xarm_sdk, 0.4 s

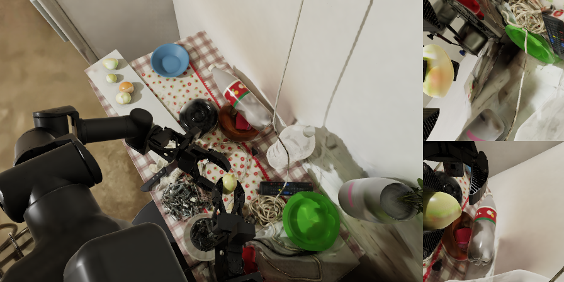R 293 74 220, 57 75 -34, 69 -66 -29, 43. L 287 86 219, 37 -93 -1, 57 22 79, 94. Camera 194 23 1063, 15 22 -96, 82 -57 0
right.set_servo_cartesian([293.2, 74.2, 220.1, -139.7, -63.4, 9.1])
right.set_gripper_position(347)
left.set_servo_cartesian([287.4, 86.5, 219.2, 91.0, 37.9, 22.4])
left.set_gripper_position(763)

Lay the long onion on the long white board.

right.set_gripper_position(0)
left.set_servo_cartesian([296.5, 61.7, 221.3, 90.9, 37.6, 22.0])
left.set_gripper_position(425)
